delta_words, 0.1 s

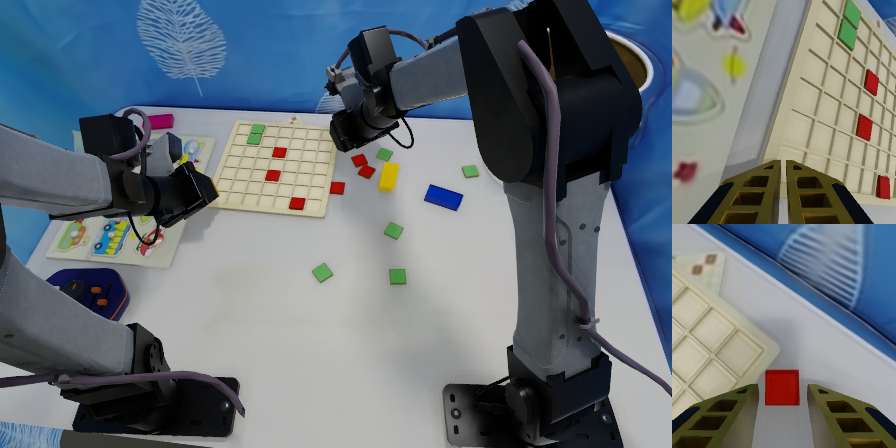R 7 536 553, -31 81 49, 85 1 52, 32. L -238 535 416, 35 74 57, 84 -52 17, 2. Camera 555, -3 84 55, 100 4 0

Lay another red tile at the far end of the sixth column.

R down 7 near 1 tipnear 1 close 1 L down 4 near 2 tipnear 1 open 1
